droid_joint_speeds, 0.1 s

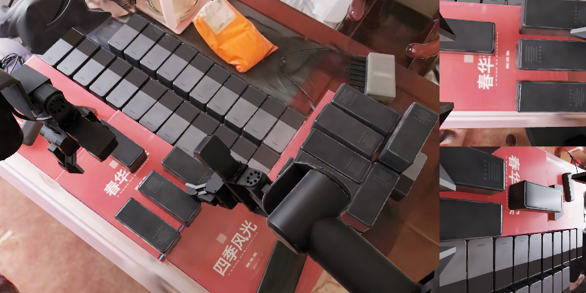R joints -54 -9 68 -81 -41 48 11, 475 165 135, 25 66 -71, 93 -36 -1, 63. L joints -71 69 -80 -86 1 -5 -78, 445 382 195, -6 -16 -99, -94 35 0, 69. Camera 207 55 994, 37 10 -92, 25 -97 0

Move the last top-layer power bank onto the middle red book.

[0.01, -0.06, -0.03, -0.08, -0.01, 0.03, -0.01, 0.41, 0.00, 0.00, 0.00, 0.00, 0.00, 0.00, 0.00, 0.36]
